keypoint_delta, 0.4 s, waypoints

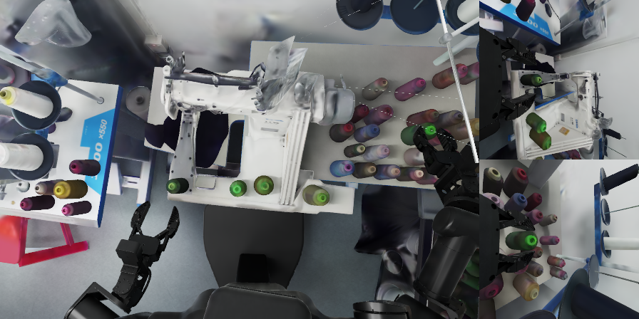R 552 918 147, 7 60 80, 100 2 -10, 55. L -274 856 -84, 14 59 80, 98 0 -18, 75. Camera 1202, -5 100 7, 100 5 0

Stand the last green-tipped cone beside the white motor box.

R484425502525498499476496504 L500500500504500499496500501
